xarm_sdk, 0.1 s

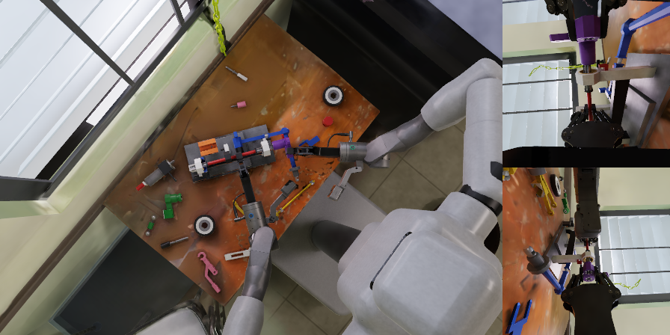R 350 -95 122, 80 60 -1, 0 1 100, 25. L 455 4 124, 81 -59 0, 0 0 -100, 9. Camera 368 78 1330, 3 -6 -100, -78 -62 1
right.set_servo_cartesian([349.6, -95.1, 121.6, 90.4, 0.7, 126.8])
right.set_gripper_position(293)
left.set_servo_cartesian([455.5, 4.2, 124.3, -90.1, -0.1, -126.1])
left.set_gripper_position(104)

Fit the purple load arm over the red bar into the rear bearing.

right.set_servo_cartesian([345.0, -100.1, 121.4, 90.0, 0.6, 127.4])
right.set_gripper_position(0)
left.set_servo_cartesian([454.4, 2.1, 123.3, -90.1, -0.3, -126.4])
left.set_gripper_position(0)
